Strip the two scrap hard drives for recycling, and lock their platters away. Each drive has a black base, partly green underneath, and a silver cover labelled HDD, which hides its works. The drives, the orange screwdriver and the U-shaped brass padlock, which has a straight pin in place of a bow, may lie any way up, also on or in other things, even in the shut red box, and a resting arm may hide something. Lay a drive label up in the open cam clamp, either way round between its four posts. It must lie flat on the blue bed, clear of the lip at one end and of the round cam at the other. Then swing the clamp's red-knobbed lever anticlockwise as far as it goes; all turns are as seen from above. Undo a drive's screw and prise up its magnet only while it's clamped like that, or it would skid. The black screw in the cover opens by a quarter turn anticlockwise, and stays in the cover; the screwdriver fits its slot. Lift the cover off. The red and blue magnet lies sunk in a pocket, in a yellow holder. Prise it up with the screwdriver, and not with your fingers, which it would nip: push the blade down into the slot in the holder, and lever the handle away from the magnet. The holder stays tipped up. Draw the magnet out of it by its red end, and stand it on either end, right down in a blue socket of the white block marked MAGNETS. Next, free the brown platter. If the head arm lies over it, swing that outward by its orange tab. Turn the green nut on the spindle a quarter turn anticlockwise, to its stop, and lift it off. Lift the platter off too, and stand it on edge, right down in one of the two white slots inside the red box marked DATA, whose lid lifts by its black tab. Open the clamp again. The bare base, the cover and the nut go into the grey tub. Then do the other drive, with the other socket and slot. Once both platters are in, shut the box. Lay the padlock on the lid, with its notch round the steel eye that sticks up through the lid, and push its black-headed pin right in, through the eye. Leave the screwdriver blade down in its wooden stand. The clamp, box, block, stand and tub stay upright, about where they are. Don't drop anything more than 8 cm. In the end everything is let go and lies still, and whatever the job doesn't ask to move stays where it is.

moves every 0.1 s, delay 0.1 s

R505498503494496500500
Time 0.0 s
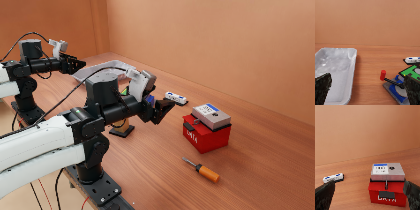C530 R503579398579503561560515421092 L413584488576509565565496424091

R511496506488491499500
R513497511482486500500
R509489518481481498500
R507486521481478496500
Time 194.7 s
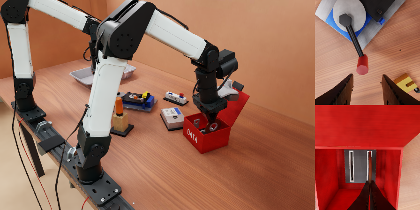C530 R543610408523597511542500409002 L440608467504600498537496407035

L497510506503497504500
L498510506503497504500
L499508505503498503500
L500504504502498502500
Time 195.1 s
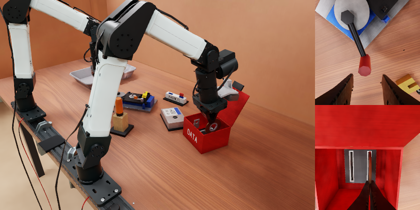C530 R543610408523597510542500409002 L439610468501600499539499408035

L501501502
hold
hold
L502499500
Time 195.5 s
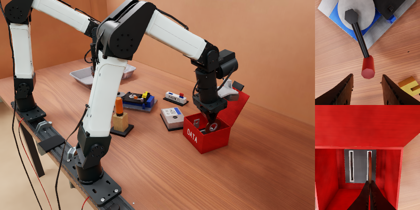C530 R543610408523597510542500409002 L438610469499600500540501408035

L502499500
L502499500
L502499500
L502498500
L502498500
L502498500
L502498500
L502498500
L502498500
L502499500
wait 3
R499503500500500501499
R498507501499499502499
R498510501498499502499
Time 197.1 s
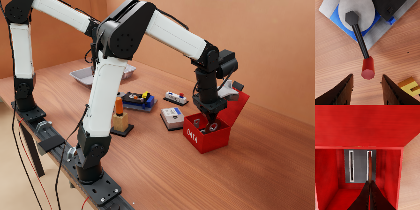C530 R543610408522597510542500409002 L439610469500600500540501408035

R498510500498499503499
R498507501
R498506501
R499506501499499502499
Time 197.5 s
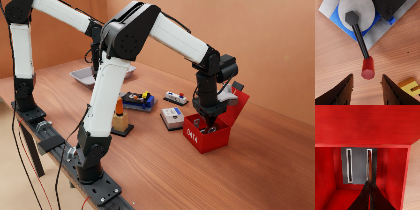C530 R542614407519598509542500409002 L439610469500600500540501408035

R499507501
R500504502
R501500502
hold
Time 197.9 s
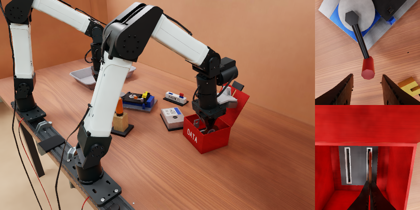C530 R542616407518598508543499410002 L439610469500600500540501408035

hold
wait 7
R501499501500500500514 L500511500500502500500
R501499501500500500509 L500523500
R501498501500500500505 L492518508500511500500
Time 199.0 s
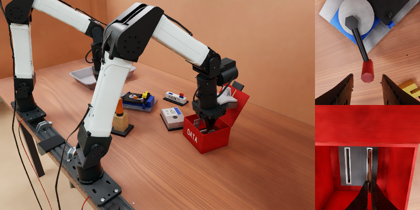C530 R542616407517598507543499410012 L442612470504600502539500408035

R501497501 L480509515501518501500
R506482503502501495500 L481502520501523500500
R510468505504501492500 L485500520502525500500
R512462506505501490500 L489499517502522500500
